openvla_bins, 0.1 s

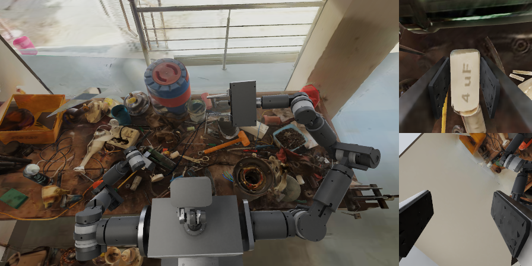R 43 -100 770, -98 3 21, 10 95 29, 55. L -320 178 1255, 0 32 95, 83 54 -18, 27. Camera 1226, -3 -53 -85

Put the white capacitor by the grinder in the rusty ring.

128 128 128 128 128 128 165 129 127 123 125 128 128 0
